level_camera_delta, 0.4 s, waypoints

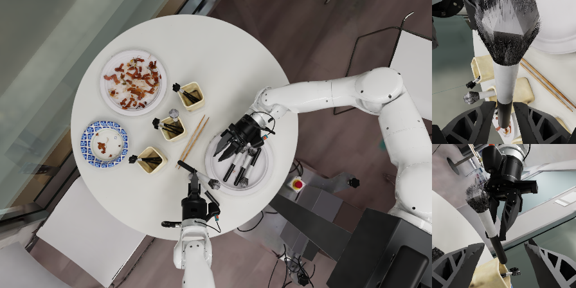R 6 925 12, -71 -2 -70, -32 -88 34, 41. L -75 949 -46, -4 49 87, -12 86 -49, 17. Camera 1112, 0 100 6, 100 0 0

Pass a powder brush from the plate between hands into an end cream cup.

R499499491512494511501 L493485497501483492483
